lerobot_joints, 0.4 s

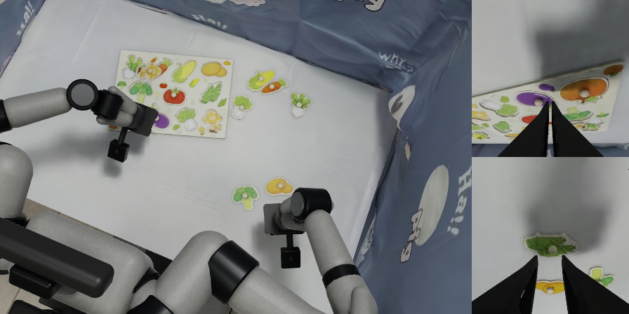R joints 11 96 -3 -142 -85 -62 -25, 260 -282 36, 3 1 -100, -41 91 0, 30. L joints -19 60 -43 -128 -71 -38 -66, 369 132 40, 25 -1 -97, 1 100 0, 3. Camera 22 -247 1278, 27 10 -96, 37 -93 1
{"right_j1.pos": 11.0, "right_j2.pos": 95.9, "right_j3.pos": -3.3, "right_j4.pos": -141.7, "right_j5.pos": -84.9, "right_j6.pos": -62.2, "right_j7.pos": -24.9, "right_grip.pos": 33, "left_j1.pos": -19.3, "left_j2.pos": 60.2, "left_j3.pos": -42.5, "left_j4.pos": -127.7, "left_j5.pos": -71.1, "left_j6.pos": -38.1, "left_j7.pos": -66.2, "left_grip.pos": 3}

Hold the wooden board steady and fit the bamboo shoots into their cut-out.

{"right_j1.pos": 11.7, "right_j2.pos": 94.5, "right_j3.pos": -3.4, "right_j4.pos": -141.5, "right_j5.pos": -85.7, "right_j6.pos": -62.9, "right_j7.pos": -25.6, "right_grip.pos": 33, "left_j1.pos": -18.4, "left_j2.pos": 59.5, "left_j3.pos": -42.6, "left_j4.pos": -127.0, "left_j5.pos": -72.5, "left_j6.pos": -38.2, "left_j7.pos": -65.8, "left_grip.pos": 5}
